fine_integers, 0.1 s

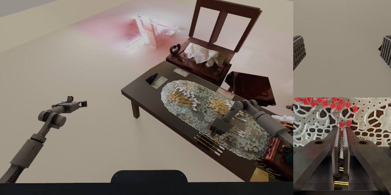R 444 -433 16, -2 3 -100, -59 -81 -1, 3. L 600 452 177, 72 2 -69, 1 -100 -2, 81. Base. Camera 64 2 912, 61 1 -79, 0 -100 -1
44353,-43325,1553,-29694,9642,391,269,60025,45163,17731,-28650,-14,-12235,8060,0,0,0

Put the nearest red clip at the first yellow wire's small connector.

44111,-43307,1559,-29717,9621,464,248,60005,45189,17728,-28645,-9,-12228,8060,-1,1,-3
